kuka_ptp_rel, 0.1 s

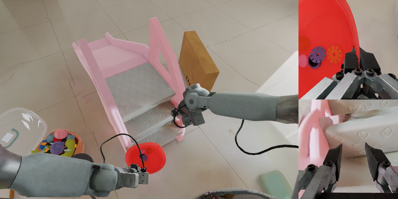R joints 58 63 -105 94 -33 28 -29, 579 -98 440, 35 13 -93, -32 95 1, 33. L joints 115 48 -47 -136 -54 13 -8, 294 79 378, 22 -46 -86, -95 11 -30, 4. Camera 116 68 1222, 59 -3 -81, -5 -100 0

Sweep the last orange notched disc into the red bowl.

R: PTP_REL {A1 0.31, A2 -0.07, A3 0.00, A4 0.13, A5 0.20, A6 0.15, A7 -0.07}
R: GRIP(33.2)
L: PTP_REL {A1 -3.85, A2 -2.31, A3 3.48, A4 -0.73, A5 3.04, A6 -0.89, A7 2.60}
L: GRIP(0.0)
